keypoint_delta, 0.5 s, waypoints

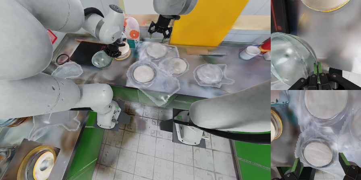R 114 466 589, -21 98 5, 95 21 -25, 88. L -236 542 512, -38 93 0, 92 38 -7, 3. Camera 924, -8 92 38, 100 9 0

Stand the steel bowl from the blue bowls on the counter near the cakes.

R500501500500499502500500501 L556584473496498502504502502
